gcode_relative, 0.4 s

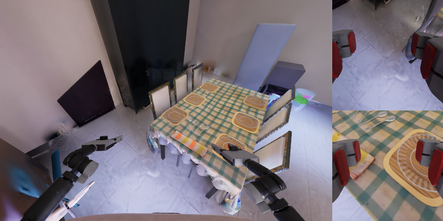R 545 -404 143, 76 2 -65, 2 -100 -1, 106. L 611 424 133, 74 2 -68, 3 -100 0, 106. Base. Camera 77 1 892, 76 1 -66, 1 -100 0

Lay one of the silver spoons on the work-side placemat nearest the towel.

T1 G91 G1 X0.0 Y0.0 Z0.0 A0.0 B0.0 C0.0 S106.0
M100 (base) 18.2 -7.6 1.6
